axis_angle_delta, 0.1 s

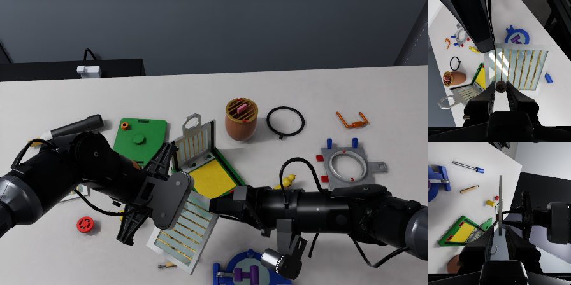R 252 -15 176, 28 85 -45, -11 49 86, 24. L 279 64 152, 13 -49 -86, -79 47 -39, 21. Camera -8 16 719, 59 -4 -81, -6 -100 0

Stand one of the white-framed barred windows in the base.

right position: 0.5 0.8 -0.4; rotation: -0.06 -0.43 -0.90 1.0; gripper: 2.3
left position: 0.0 0.0 0.0; gripper: 0.0
